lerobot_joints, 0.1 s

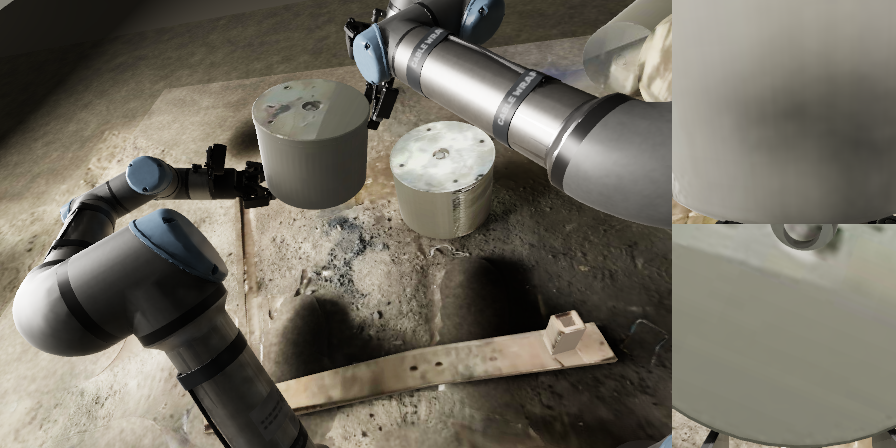R joints -69 -117 -64 -76 117 -62, 695 -53 338, 3 49 -87, 100 -8 -1, 88. L joints -70 -131 -68 -119 31 141, 704 177 214, -5 -94 -34, -100 6 0, 56. Camera -2 0 848, 65 9 -76, -15 -96 -24
{"right_j1.pos": -68.9, "right_j2.pos": -117.2, "right_j3.pos": -64.1, "right_j4.pos": -75.7, "right_j5.pos": 116.5, "right_j6.pos": -61.9, "right_grip.pos": 100, "left_j1.pos": -69.5, "left_j2.pos": -130.6, "left_j3.pos": -67.9, "left_j4.pos": -118.8, "left_j5.pos": 30.7, "left_j6.pos": 141.1, "left_grip.pos": 64}

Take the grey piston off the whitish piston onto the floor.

{"right_j1.pos": -67.2, "right_j2.pos": -118.1, "right_j3.pos": -64.8, "right_j4.pos": -73.1, "right_j5.pos": 116.5, "right_j6.pos": -60.3, "right_grip.pos": 100, "left_j1.pos": -68.2, "left_j2.pos": -132.1, "left_j3.pos": -67.1, "left_j4.pos": -119.8, "left_j5.pos": 31.8, "left_j6.pos": 143.0, "left_grip.pos": 63}
